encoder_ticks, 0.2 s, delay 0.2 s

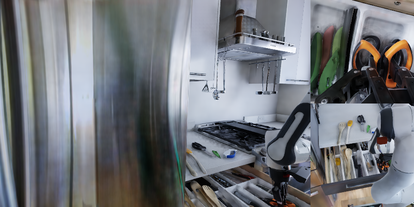R joints -4 8 -3 -154 -1 153 -24, 363 -50 -96, -17 0 -99, -28 96 5, 26. Camera -43 724 427, 94 -33 -10, -33 -94 2
2005,2134,2010,301,2039,3788,1780,26

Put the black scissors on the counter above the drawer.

2005,2079,2008,301,2037,3734,1779,0
